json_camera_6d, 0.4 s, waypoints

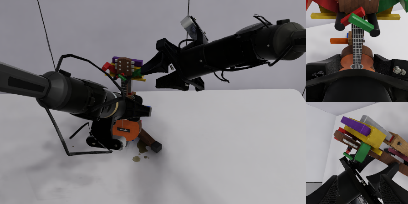R 0 -56 687, -83 23 52, 56 46 69, 49. L -70 17 776, 21 8 97, 97 14 -22, 60. Camera 618, 0 -78 -62
{"right": {"position": [0.000, -0.056, 0.687], "rotation": [0.084, -0.856, 0.510, 0.556, 0.465, 0.689], "gripper": 0.049}, "left": {"position": [-0.070, 0.017, 0.776], "rotation": [0.156, -0.987, 0.049, 0.966, 0.142, -0.217], "gripper": 0.060}}

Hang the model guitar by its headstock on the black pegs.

{"right": {"position": [0.000, -0.056, 0.687], "rotation": [0.084, -0.856, 0.510, 0.556, 0.465, 0.689], "gripper": 0.049}, "left": {"position": [-0.070, 0.017, 0.776], "rotation": [0.158, -0.986, 0.048, 0.966, 0.145, -0.216], "gripper": 0.025}}
